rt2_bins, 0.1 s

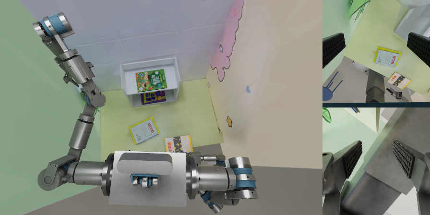R 81 -109 80, -5 98 -17, -81 -14 -57, 49. L 462 389 557, 0 2 -100, 66 -75 -2, 91. Camera 55 -48 1349, 32 2 -95, 4 -100 -1

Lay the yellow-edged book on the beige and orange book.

0 122 116 119 138 120 107 118 128 128 128 128 128 128 7
